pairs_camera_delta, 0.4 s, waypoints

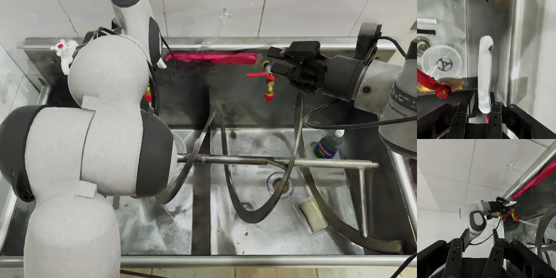R 140 -165 617, -80 -37 48, 31 44 84, 45. L -182 -260 989, 0 16 99, -2 -99 16, 31. Camera 1250, 0 -47 -88

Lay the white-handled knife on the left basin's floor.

R: grip=-1 | L: position x=-2 y=+1 z=+12 rotation rx=+0.3 ry=+0.1 rz=+0.5 grip=+1
